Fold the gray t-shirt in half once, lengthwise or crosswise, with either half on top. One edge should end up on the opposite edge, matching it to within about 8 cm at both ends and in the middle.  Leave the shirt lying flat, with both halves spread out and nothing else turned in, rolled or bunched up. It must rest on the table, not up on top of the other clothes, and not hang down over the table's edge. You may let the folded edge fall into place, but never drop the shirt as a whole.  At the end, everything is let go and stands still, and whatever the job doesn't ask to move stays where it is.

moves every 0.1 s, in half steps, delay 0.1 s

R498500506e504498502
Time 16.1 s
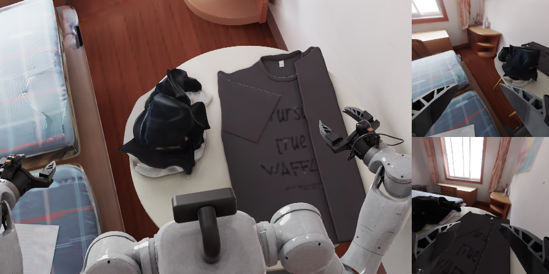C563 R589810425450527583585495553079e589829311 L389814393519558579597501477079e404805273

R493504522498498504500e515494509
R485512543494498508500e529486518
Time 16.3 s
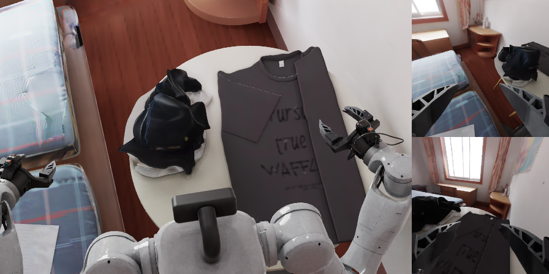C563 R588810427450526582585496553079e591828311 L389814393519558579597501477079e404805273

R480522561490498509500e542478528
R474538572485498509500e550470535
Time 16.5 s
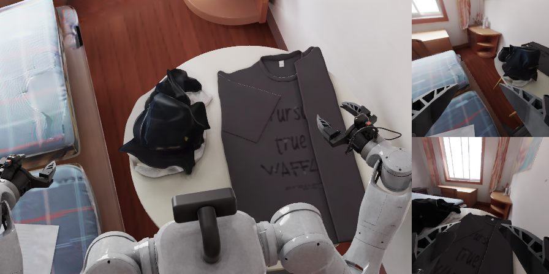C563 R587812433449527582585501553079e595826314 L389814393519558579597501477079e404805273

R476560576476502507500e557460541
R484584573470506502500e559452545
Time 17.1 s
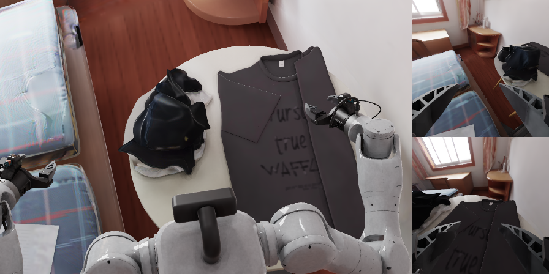C563 R588842453460554574591516538079e611811327 L389814393519558579597501477079e404805273

R590628493458522472500e538436536
R601608480464522470500e530442532
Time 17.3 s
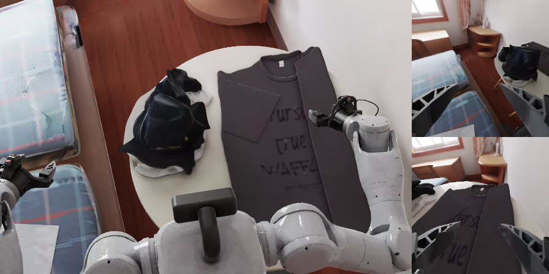C563 R600858452475571566596511525079e616803331 L389814393519558579597501477079e404805273

R601582474470522472500e524450525
R583556473479516477500e515462517
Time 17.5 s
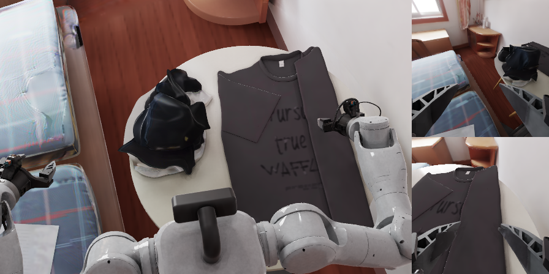C563 R608864450485578561598505518079e618799333 L389814393519558579597501477079e404805273

R553530483487508487500e509476512
R522512493494504494500e504490506
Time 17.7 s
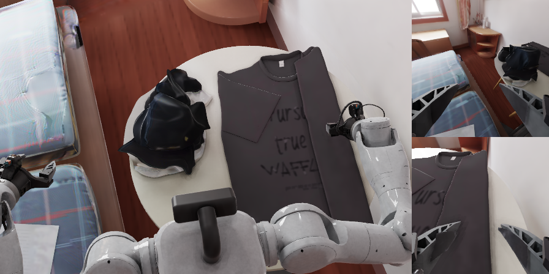C563 R614868448491582557599501514079e619796335 L389814393519558579597501477079e404805273

R506502500
hold
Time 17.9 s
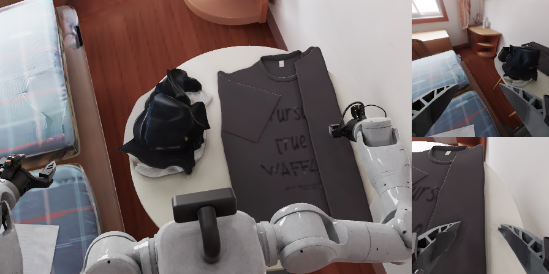C563 R614868448492582557599500514079e619796335 L389814393519558579597501477079e404805273

hold
hold
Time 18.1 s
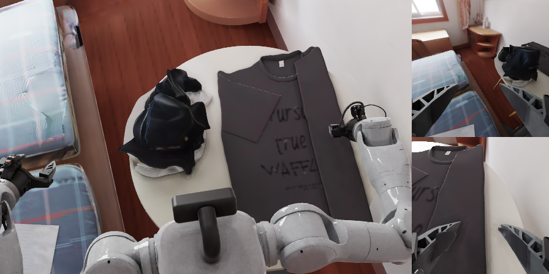C563 R614868448492582557599500514079e619796335 L389814393519558579597501477079e404805273

R500502500500500500460
R502508500500500500460
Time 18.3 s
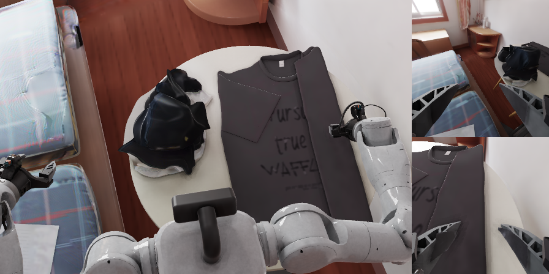C563 R614868448492582557599500514065e619796335 L389814393519558579597501477079e404805273

R502510500500498500471
R502512500500498500491
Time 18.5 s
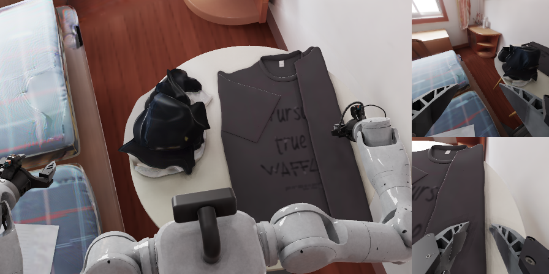C563 R614869448491582557599500515038e619796335 L389814393519558579597501477079e404805273

R502508500
R502508502
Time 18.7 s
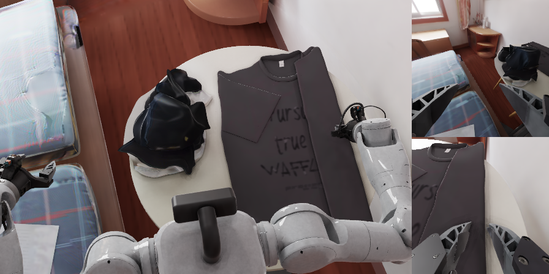C563 R615870447491582557599500515036e619796335 L389814393519558579597501477079e404805273

R500510502e502492504
R500512500e502494504
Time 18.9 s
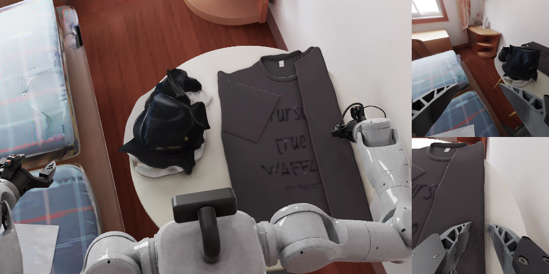C563 R614871448491582557599501515036e619796336 L389814393519558579597501477079e404805273

R504512498
R502510500
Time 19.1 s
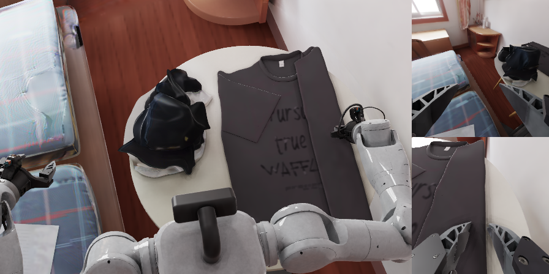C563 R615872448492582557599500515036e619796336 L389814393519558579597501477079e404805273

R500512500
R498512500
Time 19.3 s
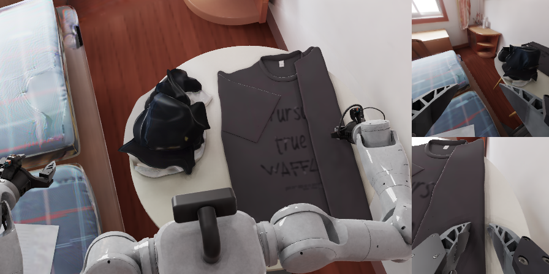C563 R615873448492582557599500515036e619796336 L389814393519558579597501477079e404805273

R500512500
R500516498
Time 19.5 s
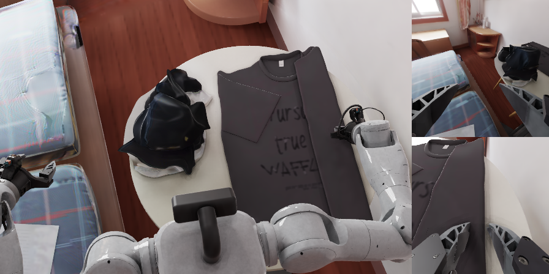C563 R615873448491582557599500515036e618797337 L389814393519558579597501477079e404805273

R500500500
R500500500
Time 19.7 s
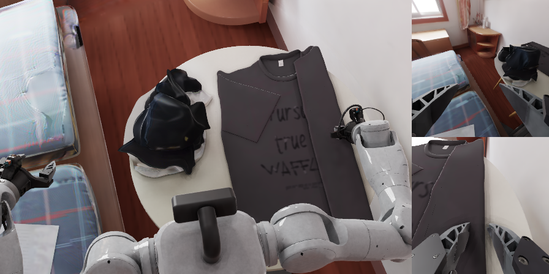C563 R615873448491582557599500515036e618797337 L389814393519558579597501477079e404805273

hold
hold
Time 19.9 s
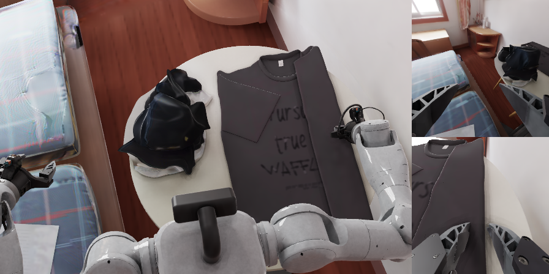C563 R615873449491582557599500515036e618797337 L389814393519558579597501477079e404805273

R500504498
R500504498
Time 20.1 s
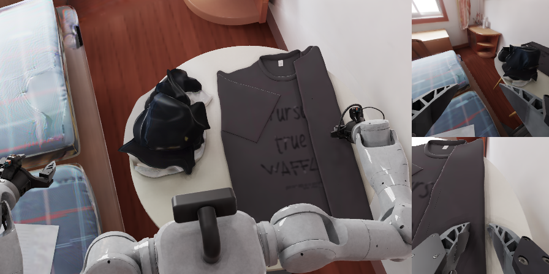C563 R615873449491582557599500515036e618797337 L389814393519558579597501477079e404805273

R500504498500500500464
R500504498502500500464
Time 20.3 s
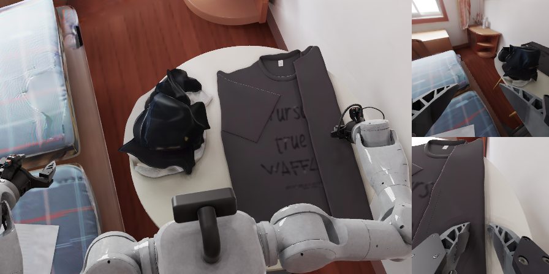C563 R614873449491582557599500515021e618797337 L389814393519558579597501477079e404805273

R502502498500500500479
R500504496498500500492
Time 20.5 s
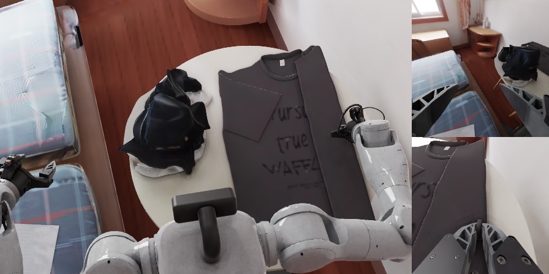C563 R615873449491581558599500515009e618797337 L389814393519558579597501477079e404805273

R500502498500500500492
R500502498500500500492
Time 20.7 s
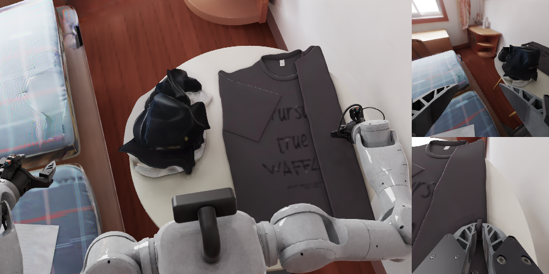C563 R615873449491581558599500515009e618797337 L389814393519558579597501477079e404805273

R494456496498500504492
R488408497498500508492
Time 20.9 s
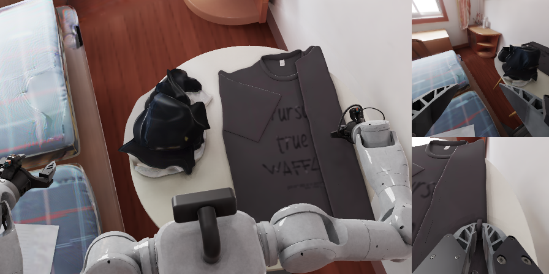C563 R614872447490582556599502514009e619795336 L389814393519558579597501477079e404805273

R476380503502498506492
R464384500502498506492
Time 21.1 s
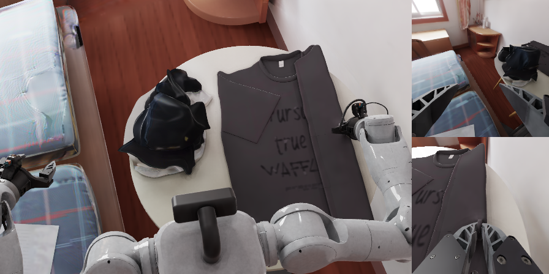C563 R611857447487582555599506515009e621791334 L389814393519558579597501477079e404805273

R446394497502498506492e509472487
R434398498502500506492e508478494
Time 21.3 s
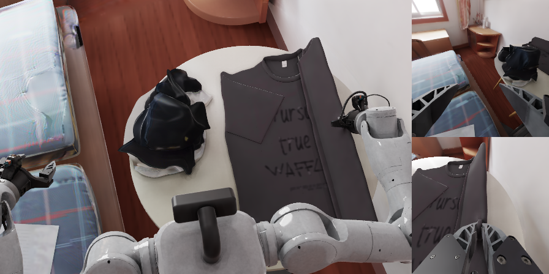C563 R607849446485582556599508514009e622789333 L389814393519558579597501477079e404805273

R419410493502498498492
R409418493506498496492
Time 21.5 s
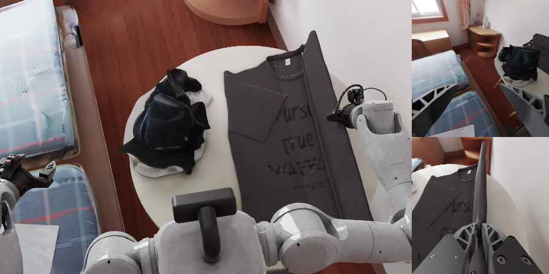C563 R600841445486583555599508513009e622788333 L389814393519558579597501477079e404805273

R397422494508496494492
R397424494507496488492e512430531
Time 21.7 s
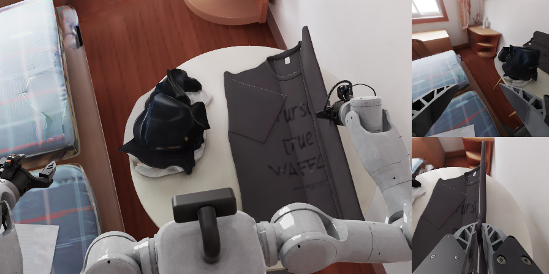C563 R587832443488582556599505513009e622785335 L389814393519558579597501477079e404805273

R403428494505496484492e513392543
R413440489503496478492
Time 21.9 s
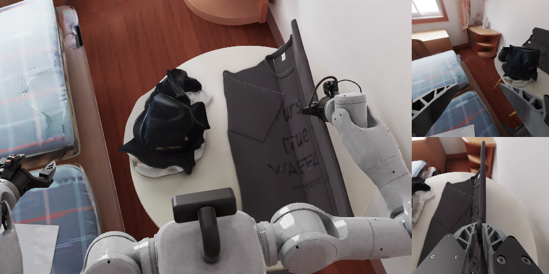C563 R579827443491582557599501514009e623778338 L389814393519558579597501477079e404805273

R450466495503496486492
R482486499504496494492
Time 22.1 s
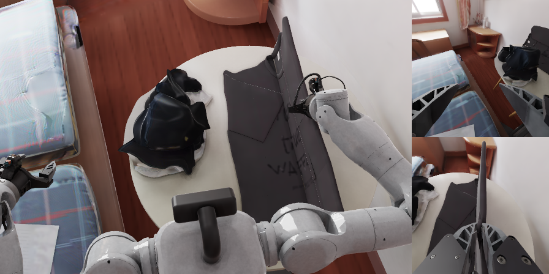C563 R573823442495582557599495516009e623770342 L389814393519558579597501477079e404805273

R500494502
R498494504
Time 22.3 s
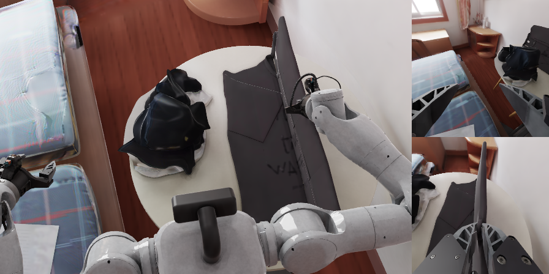C563 R573824442496582557599495515009e623770342 L389814393519558579597501477079e404805273

R498494504
R498492504
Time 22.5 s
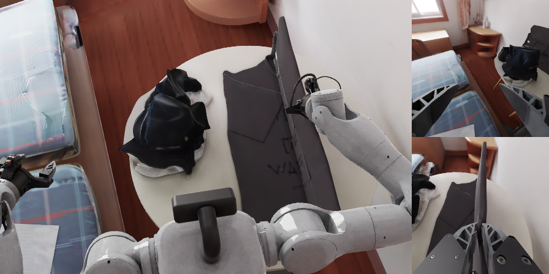C563 R573824442495582557599495515009e623770342 L389814393519558579597501477079e404805273

R500494504
R500494502
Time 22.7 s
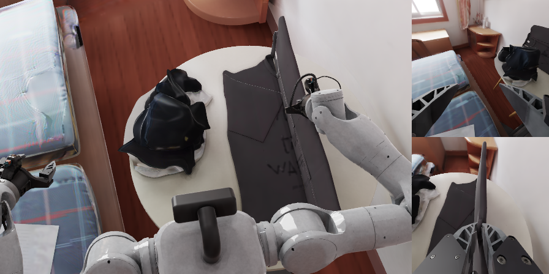C563 R573823442495582558599495515009e623770342 L389814393519558579597501477079e404805273

R500496502
hold
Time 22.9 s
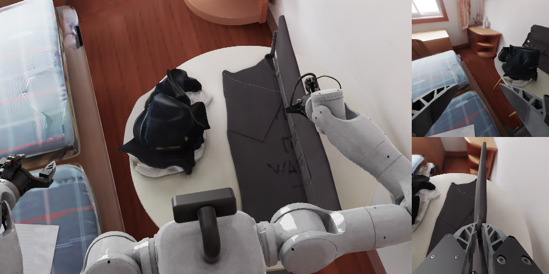C563 R573823442496581558599494515009e623770342 L389814393519558579597501477079e404805273

hold
hold
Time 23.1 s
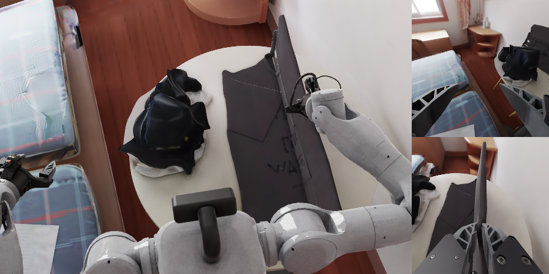C563 R573823442496581558599494515009e623770342 L389814393519558579597501477079e404805273

R496500500e498492504
R488502501e497478510
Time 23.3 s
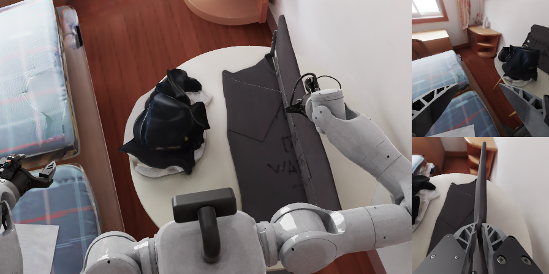C563 R573822442496581558599495515009e623769343 L389814393519558579597501477079e404805273

R476508501496500500492e493462520
R466510502e488444531
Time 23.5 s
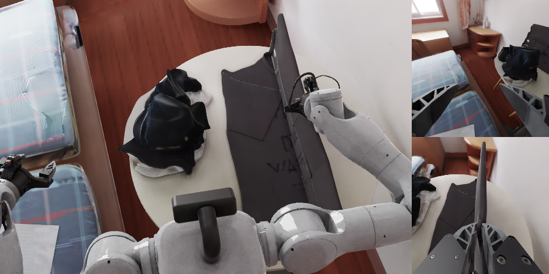C563 R570823443495581558599496515009e622766344 L389814393519558579597501477079e404805273

R458518502494498500492e480434539
R450526499492498500492e473426548
